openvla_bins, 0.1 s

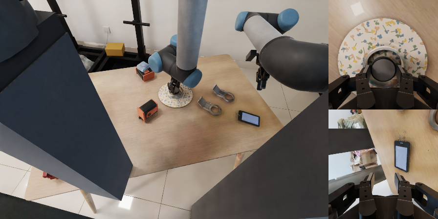R 470 -114 782, -14 99 1, 23 3 97, 38. L 64 -120 919, 0 59 81, 57 -67 49, 46. Camera 716, 0 -59 -80

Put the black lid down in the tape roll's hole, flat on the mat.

128 128 128 128 128 128 115 128 128 128 128 128 128 174
